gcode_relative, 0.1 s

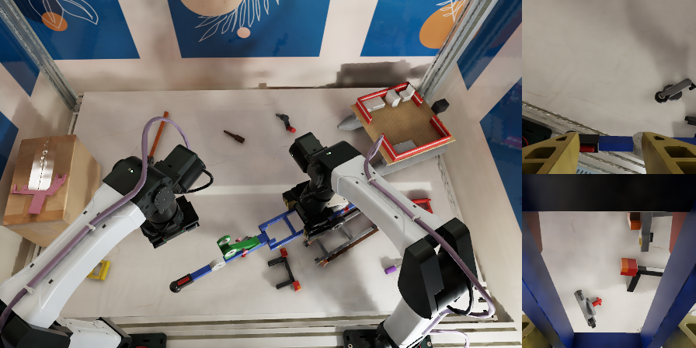R 265 -109 116, -12 23 -96, -89 -45 0, 64. L 217 159 195, 5 1 -100, 48 -88 1, 39. Camera -37 -10 905, 48 -1 -88, -2 -100 0

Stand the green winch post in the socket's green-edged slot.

T1 G91 G1 X2.4 Y-6.0 Z0.7 A-0.5 B-1.0 C-0.5 S22.8
T2 G91 G1 X0.0 Y0.0 Z0.0 A0.0 B0.0 C0.0 S39.4
